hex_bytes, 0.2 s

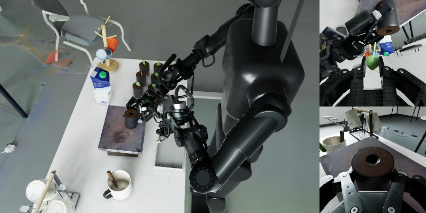R -132 930 772, -65 31 -69, -73 -1 68, 63. L -54 816 767, -45 57 69, -89 -20 -41, 27. Camera 1057, 0 73 68, 100 0 0

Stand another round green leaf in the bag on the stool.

8008008008008008006897D89398C976E7BA568B6D
